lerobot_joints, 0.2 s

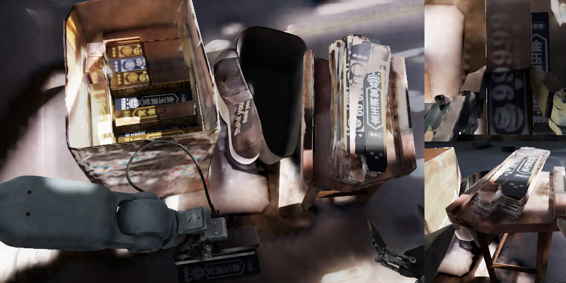R joints -125 72 61 123 31 7 -30, 297 -335 382, 93 24 -26, 25 -97 -2, 101. L joints -14 -54 98 -108 -61 27 -3, 301 -2 182, 6 -43 -90, -100 -8 -2, 41. Camera 99 15 1215, 40 -2 -92, -5 -100 0
{"right_j1.pos": -124.7, "right_j2.pos": 72.5, "right_j3.pos": 61.5, "right_j4.pos": 122.7, "right_j5.pos": 31.1, "right_j6.pos": 7.3, "right_j7.pos": -29.6, "right_grip.pos": 100, "left_j1.pos": -13.9, "left_j2.pos": -54.2, "left_j3.pos": 97.6, "left_j4.pos": -108.4, "left_j5.pos": -60.6, "left_j6.pos": 27.4, "left_j7.pos": -3.1, "left_grip.pos": 40}

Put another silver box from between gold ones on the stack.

{"right_j1.pos": -124.7, "right_j2.pos": 72.5, "right_j3.pos": 61.5, "right_j4.pos": 122.7, "right_j5.pos": 31.1, "right_j6.pos": 7.3, "right_j7.pos": -29.6, "right_grip.pos": 100, "left_j1.pos": -9.9, "left_j2.pos": -56.7, "left_j3.pos": 98.6, "left_j4.pos": -102.8, "left_j5.pos": -58.9, "left_j6.pos": 24.4, "left_j7.pos": -3.3, "left_grip.pos": 37}
